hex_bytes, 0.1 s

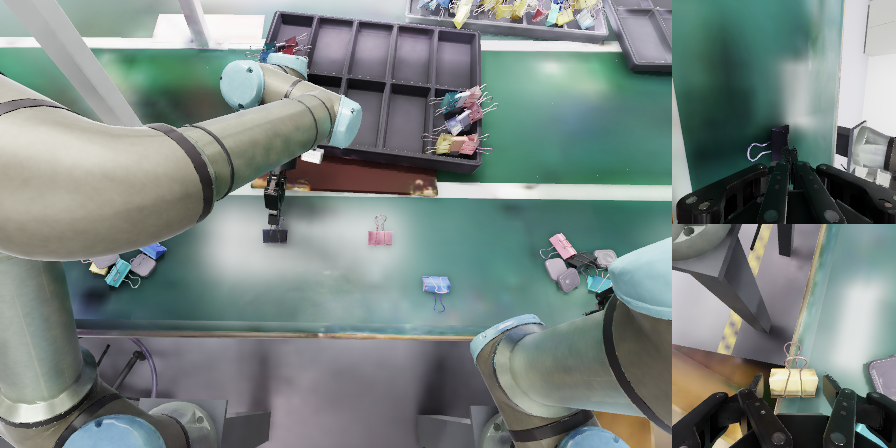R 514 759 122, -20 98 -6, -24 1 97, 70. L -136 730 356, -14 71 -69, -4 -70 -72, 3. Camera 777, 0 90 43, 100 0 0

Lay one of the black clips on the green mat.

8047FE8048008008003FD800800800800800800FA6
